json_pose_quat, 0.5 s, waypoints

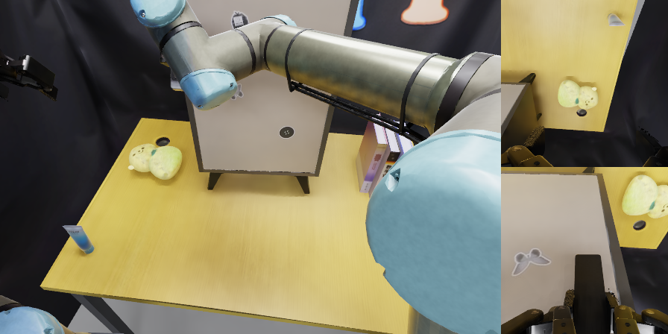R 559 137 514, 68 1 -73, 1 100 1, 32. L 370 416 568, 47 -1 -88, 2 100 0, 88. Camera -119 -4 896, 69 2 -73, 2 -100 -1
{"right": {"position": [0.559, 0.137, 0.514], "rotation": [0.365, 0.005, 0.931, 0.005], "gripper": 0.032}, "left": {"position": [0.370, 0.416, 0.568], "rotation": [0.245, 0.009, 0.970, -0.002], "gripper": 0.088}}

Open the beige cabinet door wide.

{"right": {"position": [0.534, 0.133, 0.515], "rotation": [0.362, -0.027, 0.932, 0.018], "gripper": 0.000}}
